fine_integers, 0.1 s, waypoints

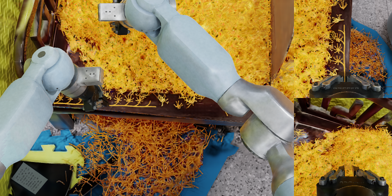R 707 57 109, 40 26 -88, 92 -12 38, 19. L 500 105 10, -6 -34 -94, -98 20 -1, 3. Camera 114 58 1286, 29 -5 -96, -17 -99 0
70705,5723,10938,21680,20224,7487,1946,49982,10538,1040,18005,-22150,3260,319

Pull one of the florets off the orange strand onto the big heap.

69916,6321,13379,21706,20161,7446,2840,50024,10537,1042,18059,-22130,3146,0
